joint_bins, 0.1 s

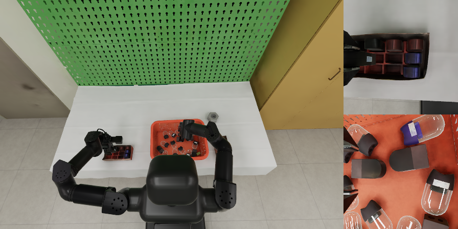R joints -87 -11 123 -68 119 -38 -33, 512 -54 73, 2 19 -98, -100 8 0, 53. L joints -110 83 -133 -104 5 20 -66, 382 474 159, -1 -1 -100, -100 -3 1, 22. Camera -89 -21 1403, 53 3 -85, 1 -100 -2

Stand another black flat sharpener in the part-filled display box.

130 125 127 128 128 134 128 113 129 128 128 129 128 127 130 0
